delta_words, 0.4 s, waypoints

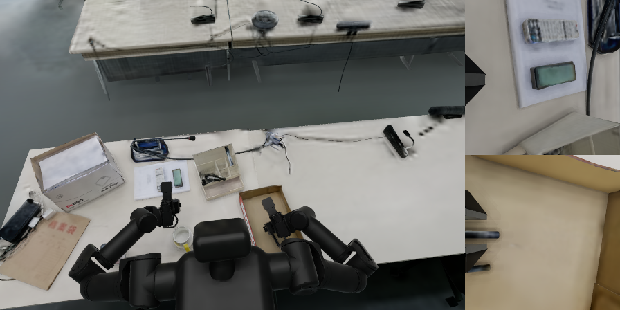R 166 1324 446, -14 95 28, 91 1 42, 27. L -297 1266 554, -3 79 61, 100 -1 6, 0. Camera 1366, -1 84 55, 100 1 0

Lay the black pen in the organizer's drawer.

R right 4 down 21 away 1 tipaway 0 open 1 L right 0 tipaway 0
